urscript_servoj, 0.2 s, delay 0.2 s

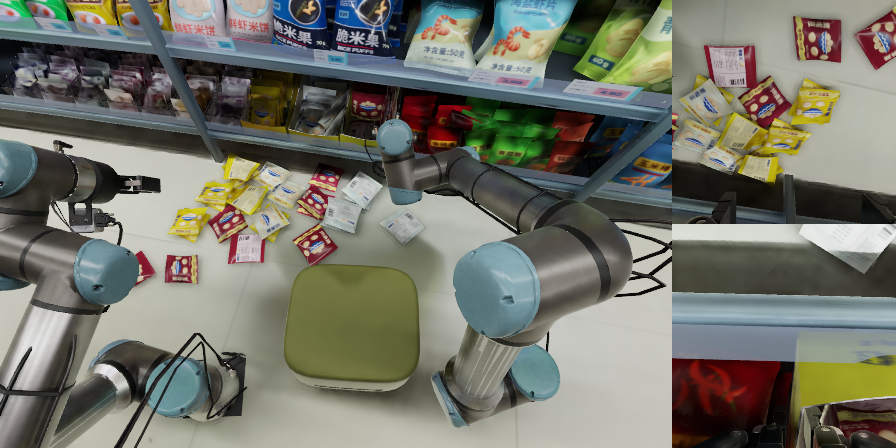R joints 105 -72 105 -164 -110 22, 666 -164 231, 69 -17 -71, 24 97 0, 17. L joints 72 -126 112 -103 -81 -15, 378 447 416, 48 1 -87, 1 100 2, 88. Camera -39 23 1003, 46 0 -89, -4 -100 -2
servoj([1.8335, -1.2526, 1.8255, -2.8573, -1.9250, 0.3753]) # right
rq_move(205) # right
servoj([1.2627, -2.1989, 1.9474, -1.8033, -1.4123, -0.2534]) # left
rq_move(0) # left

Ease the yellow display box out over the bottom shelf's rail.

servoj([1.8304, -1.2460, 1.8179, -2.8568, -1.9229, 0.3728]) # right
rq_move(227) # right
